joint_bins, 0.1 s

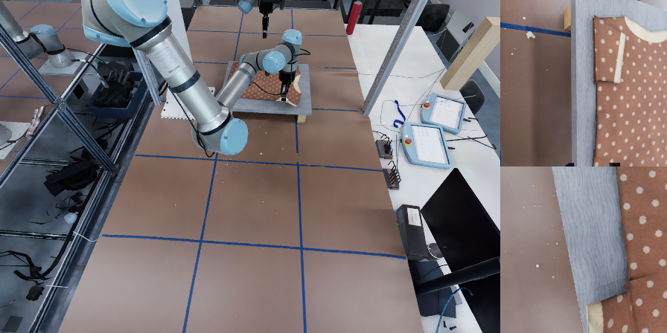R joints 42 -46 94 -101 118 -110, 515 -128 169, 0 0 -100, 21 98 0, 12. L joints -53 -92 -111 -135 -140 -72, 404 330 226, -1 -50 -86, -2 -86 50, 36. Camera 418 -1121 1002, -4 57 -82, 100 7 0

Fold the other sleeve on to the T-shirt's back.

128 128 127 130 128 128 0 128 128 128 128 128 128 108
